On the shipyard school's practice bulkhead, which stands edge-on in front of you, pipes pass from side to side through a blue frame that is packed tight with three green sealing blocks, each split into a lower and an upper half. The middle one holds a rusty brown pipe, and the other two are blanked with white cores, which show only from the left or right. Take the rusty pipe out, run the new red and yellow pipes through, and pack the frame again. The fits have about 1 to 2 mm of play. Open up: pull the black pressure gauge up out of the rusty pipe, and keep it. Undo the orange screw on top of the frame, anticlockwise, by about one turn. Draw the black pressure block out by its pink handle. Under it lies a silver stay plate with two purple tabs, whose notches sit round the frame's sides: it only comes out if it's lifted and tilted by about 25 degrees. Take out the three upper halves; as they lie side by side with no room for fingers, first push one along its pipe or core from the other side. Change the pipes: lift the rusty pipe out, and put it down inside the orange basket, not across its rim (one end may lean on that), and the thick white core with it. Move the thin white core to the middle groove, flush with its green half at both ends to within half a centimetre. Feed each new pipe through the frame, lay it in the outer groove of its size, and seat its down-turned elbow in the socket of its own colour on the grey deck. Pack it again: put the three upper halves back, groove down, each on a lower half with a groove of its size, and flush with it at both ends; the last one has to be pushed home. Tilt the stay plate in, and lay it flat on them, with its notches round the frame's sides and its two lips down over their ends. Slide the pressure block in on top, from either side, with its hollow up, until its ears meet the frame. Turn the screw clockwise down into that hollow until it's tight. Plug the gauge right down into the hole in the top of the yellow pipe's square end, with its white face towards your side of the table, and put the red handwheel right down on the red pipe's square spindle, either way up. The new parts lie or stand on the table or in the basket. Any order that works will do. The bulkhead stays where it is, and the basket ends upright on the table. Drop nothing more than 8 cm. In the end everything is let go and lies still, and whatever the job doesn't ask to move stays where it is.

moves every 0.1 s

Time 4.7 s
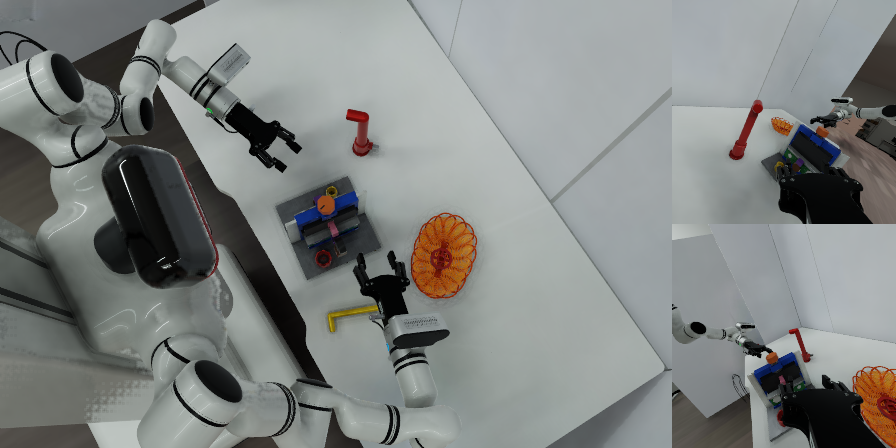C574 R520796318475529592593534514055e491752250 L480803369577529444457458420055e413754370

R497498504495505503488
R494495507489511505488
R486494511488512506492
R485495512488512507500
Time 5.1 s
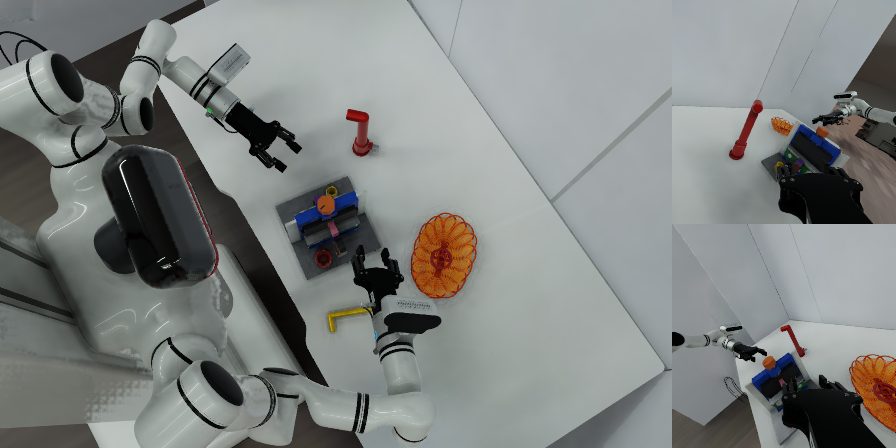C574 R518794321485543589591542495044e479756253 L480803369577529444457458420055e413754370

R491494509489513506500
R494495506489514505500
R494495506488514505500
R494495506487513505500
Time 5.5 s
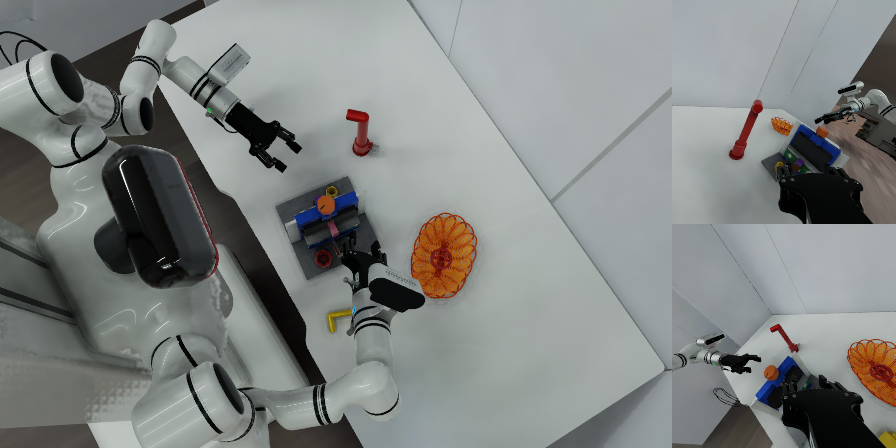C574 R514791325497557582583547470044e468758246 L480803369577529444457458420055e413754370

R494495506487513505500
R494495506487513505500
R495495506487512505500e512499502
R494494507487511504500
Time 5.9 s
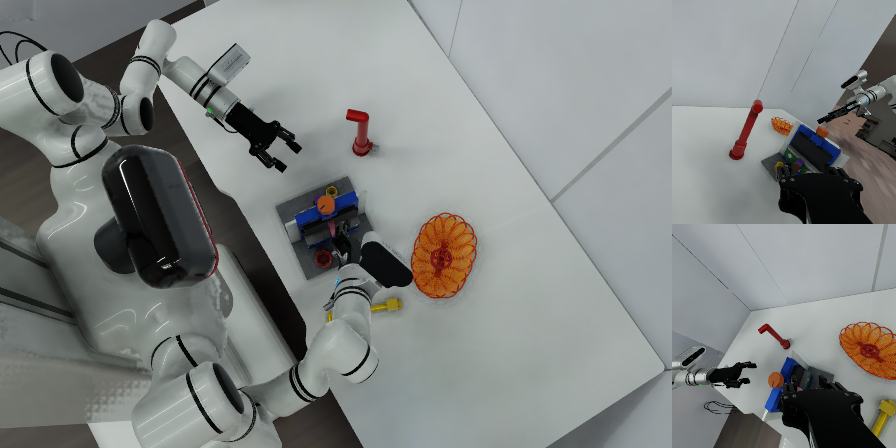C574 R511789328505572569570547446044e470758247 L480803369577529444457458420055e413754370

R495494507487511504500
R493494510487512505500e531494520
R492494511487511504500e535491525
R494495509487510503500
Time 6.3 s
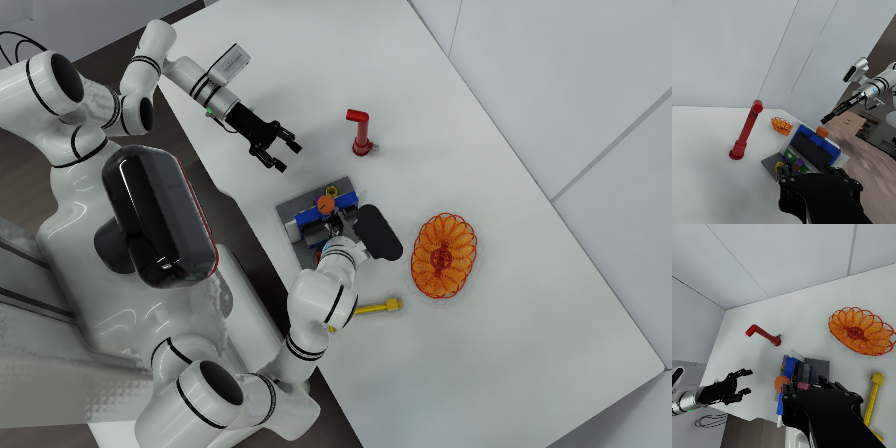C574 R508788331510584553553540426044e482755257 L480803369577529444457458420055e413754370

R493498509487511504500
R490498512487511505500e529481536
R490497512487510505500e527477536
R492497511487510504500
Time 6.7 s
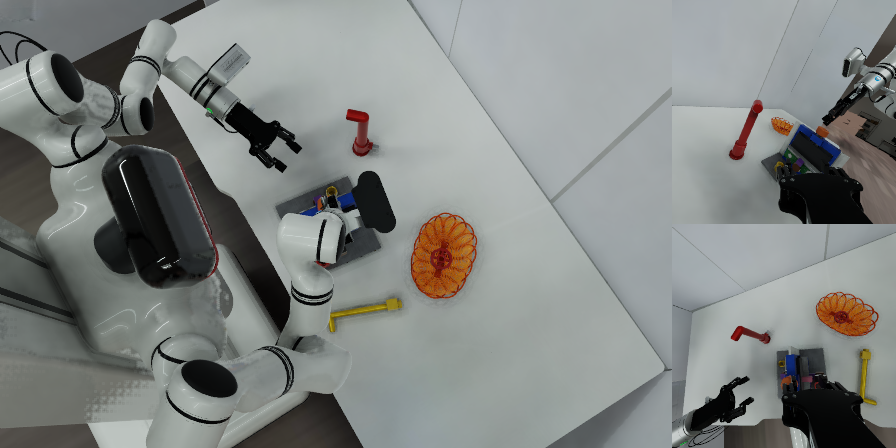C574 R505788334510594533535528410044e492747271 L480803369577529444457458420055e413754370

R491497511488510505500
R489497512488510505500
R489498511488509505500
R490497510490508504500
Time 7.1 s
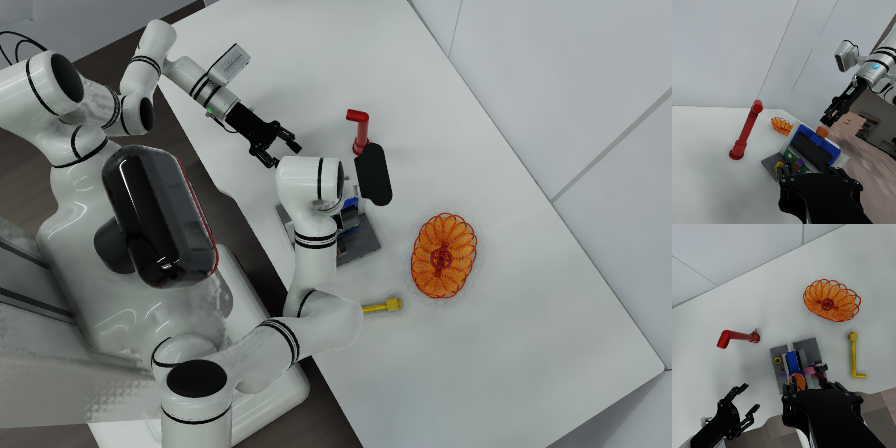C574 R501788338506599515517513402044e496738284 L480803369577529444457458420055e413754370

R492497508493506503500
R495498505496503502500e510485508
R496499504497503502500e512485505
R500499504496504502500
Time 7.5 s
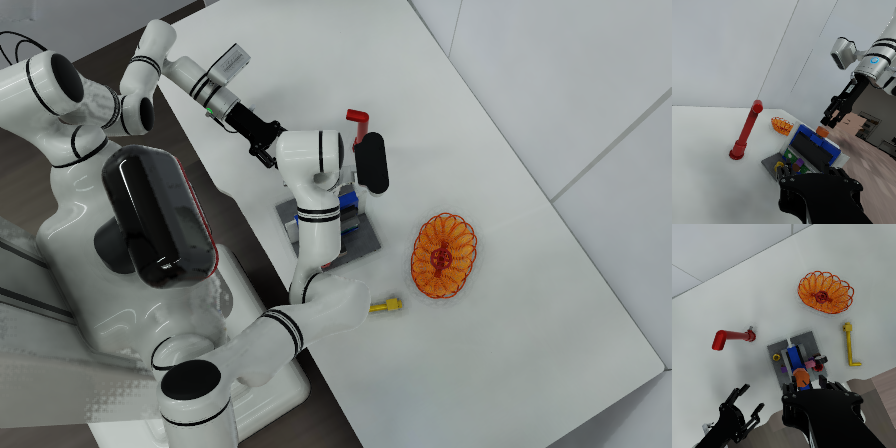C574 R499788340503600507510507401044e498731289 L480803369577529444457458420055e413754370

R498499505495504502500
R496498506495505502500
R496498506495505502500e506480510
R497499504498502501500e507486505
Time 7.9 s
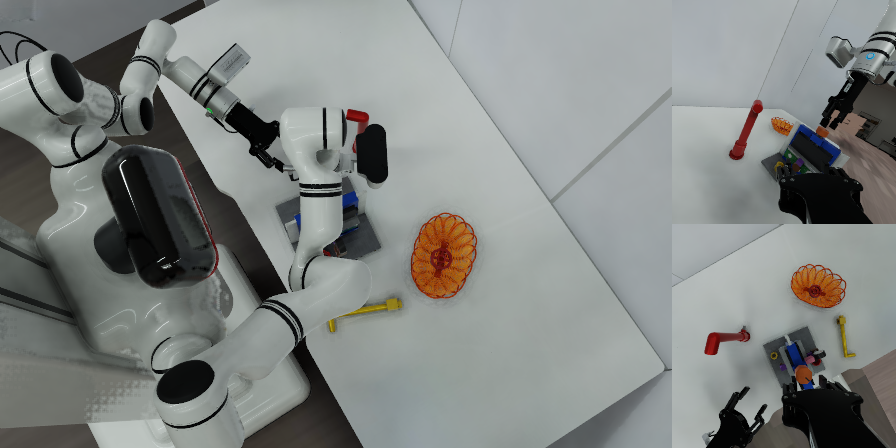C574 R497788341500600500504500400044e499726294 L480803369577529444457458420055e413754370

R502497503
hold
hold
hold
R501506499500502500500
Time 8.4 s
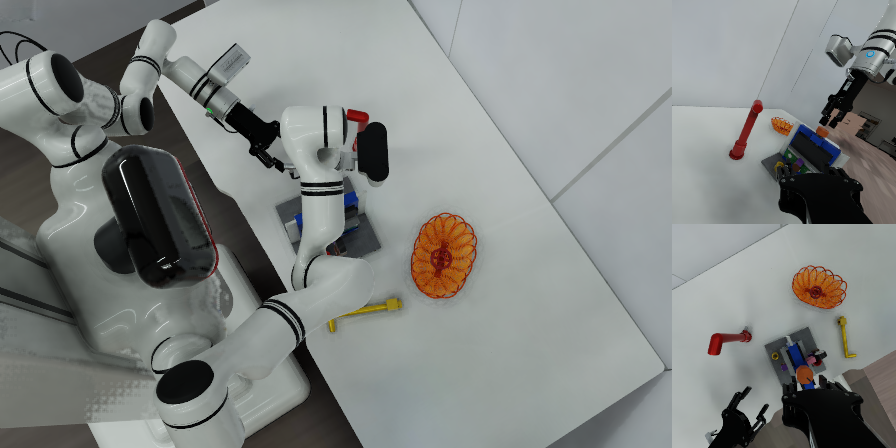C574 R498788342500600500503500400044e500725294 L480803369577529444457458420055e413754370

R501512499500503500500
R500515499500504500500
R498515500500504501500e506500495
R498509500e510494496
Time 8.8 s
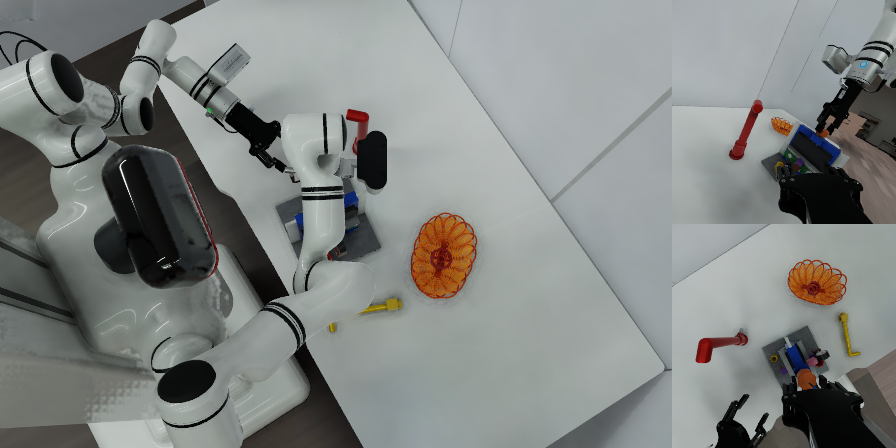C574 R497793341500600500498500400044e500726292 L480803369577529444457458420055e413754370

R502505500
R502507500
R500506500
R499502500e505494500
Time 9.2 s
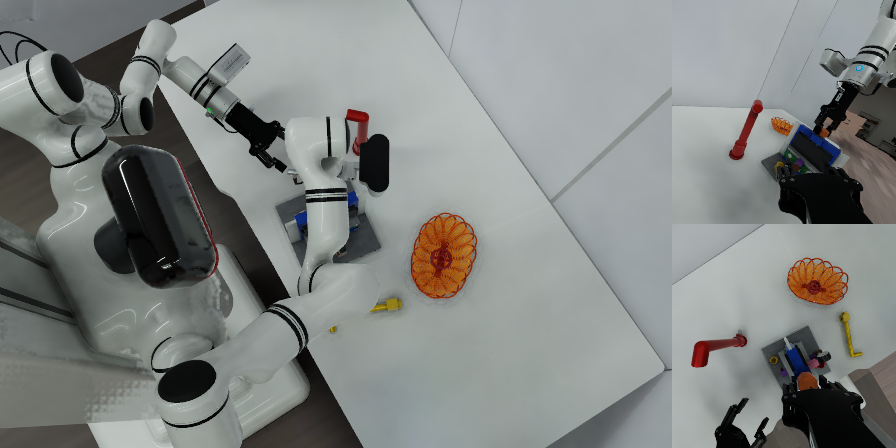C574 R498795341500600500498500400044e502726291 L480803369577529444457458420055e413754370

Re505494500
R501499501500500500495
R501499501500500499495
R500499501500500500491
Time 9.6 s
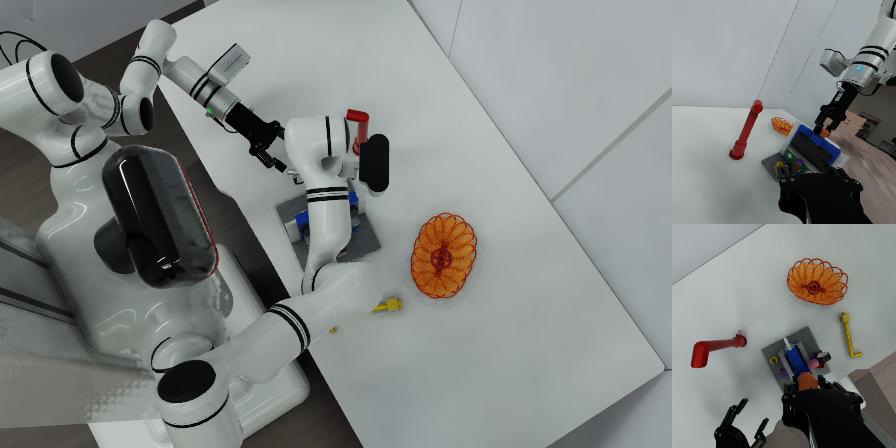C574 R498795341500600500497500400038e503725291 L480803369577529444457458420055e413754370

R498500500500499500491
R499501500500500500491
R500501500500500500491
R500501500500500500495
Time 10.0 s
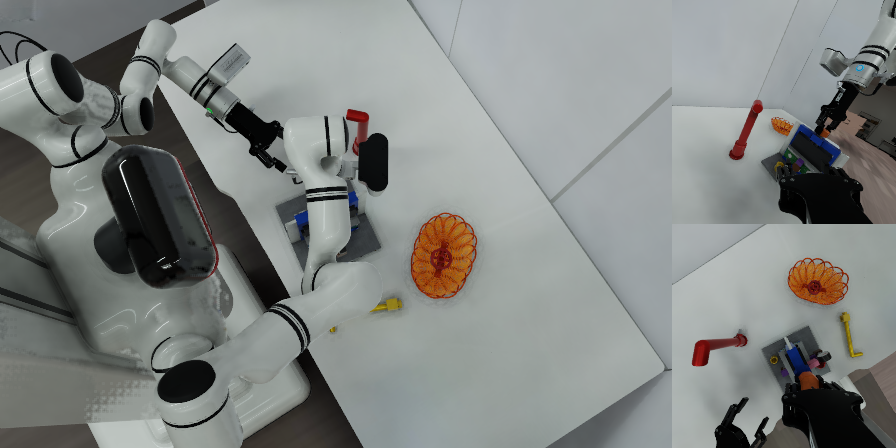C574 R498795341500600500498500400033e503724291 L480803369577529444457458420055e413754370

R500500500500500500495
R500500500500479500495
R500500500500458500506
R501499499500453500500
